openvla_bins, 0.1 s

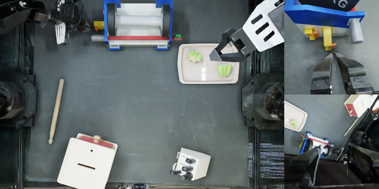R 156 -87 436, -38 30 87, -72 50 -49, 56. L -195 -239 823, 70 1 71, 1 100 -3, 4. Camera 854, 1 -3 -100

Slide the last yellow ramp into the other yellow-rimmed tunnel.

128 128 128 128 128 128 237 130 128 128 128 128 128 16
